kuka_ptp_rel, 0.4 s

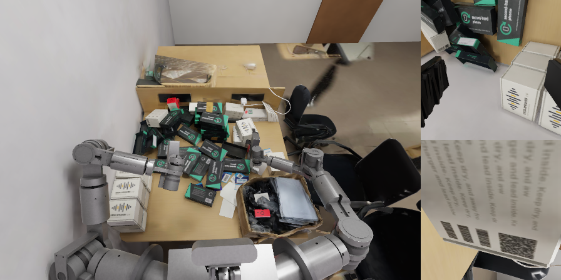R joints -25 68 -4 -54 -4 57 10, 827 -322 121, 93 -12 -34, 34 -4 94, 96. L joints -41 83 22 -105 -101 95 -9, 472 211 449, 52 23 -82, -86 12 -50, 65. Camera -97 36 1415, 57 -3 -82, -6 -100 0

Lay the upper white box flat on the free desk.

R: PTP_REL {A1 -0.04, A2 0.44, A3 0.36, A4 1.67, A5 -0.09, A6 -1.24, A7 -0.22}
L: GRIP(64.4)
